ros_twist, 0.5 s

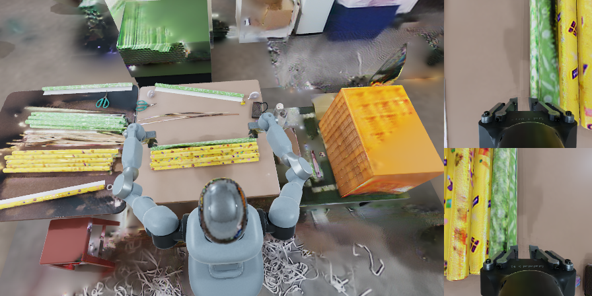R 662 -220 23, 25 23 -94, 96 3 27, 20. L 643 418 21, 26 -15 -95, -96 -3 -26, 20. Camera -141 5 1435, 45 -2 -89, -7 -100 -1

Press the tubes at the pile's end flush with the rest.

right_twist: {linear: {x: 0.008, y: -0.001, z: 0.010}, angular: {x: 0.00, y: 0.00, z: 0.00}}
right_gripper: {position: 0.020}
left_twist: {linear: {x: 0.008, y: 0.001, z: 0.010}, angular: {x: 0.00, y: 0.00, z: 0.00}}
left_gripper: {position: 0.020}
